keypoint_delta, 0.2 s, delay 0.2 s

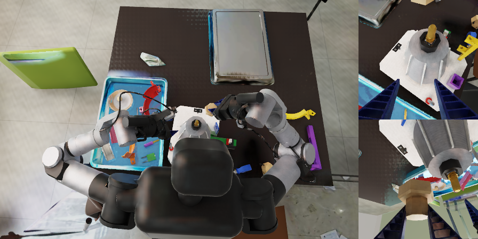R 135 993 431, -42 85 32, -63 -2 -78, 32. L -32 1039 366, 65 70 30, 42 0 -91, 57. Camera 1341, -1 94 35, 100 1 0

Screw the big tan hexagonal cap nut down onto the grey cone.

R470480488472502459517503506 L496502502501500496497500504
